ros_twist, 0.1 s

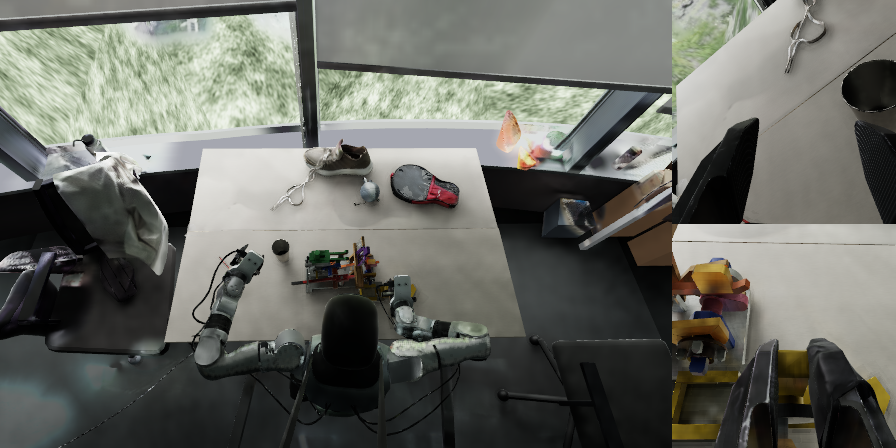R 262 -144 101, 86 11 -50, 13 -99 1, 16. L 304 299 155, 89 -15 -42, -36 -80 -47, 53. Camera -92 37 1154, 46 1 -89, 7 -100 2

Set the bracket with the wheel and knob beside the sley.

right_twist: {linear: {x: 0.000, y: 0.000, z: 0.000}, angular: {x: 0.00, y: 0.00, z: 0.00}}
right_gripper: {position: 0.000}
left_twist: {linear: {x: 0.000, y: 0.000, z: 0.000}, angular: {x: 0.00, y: 0.00, z: 0.00}}
left_gripper: {position: 0.054}
